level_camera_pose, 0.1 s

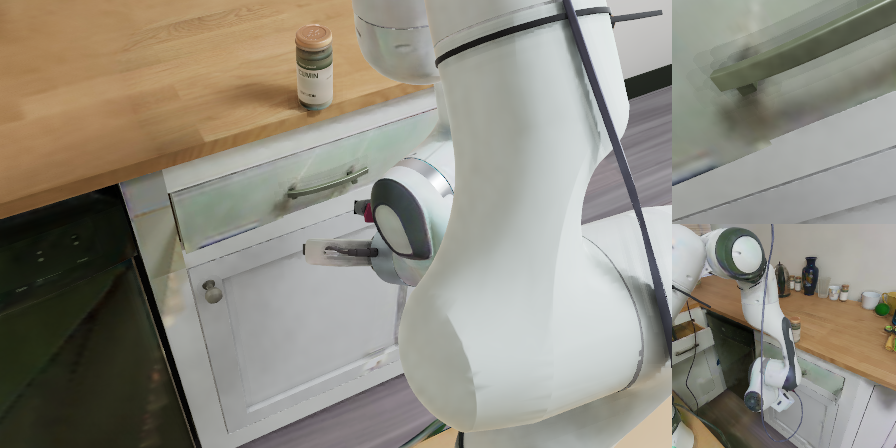R -18 825 719, -60 58 55, 80 45 39, 52. Camera 595, 0 73 68, 100 0 0
R496706430440558555580545539052

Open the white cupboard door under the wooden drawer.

R483711422437559551578550538052
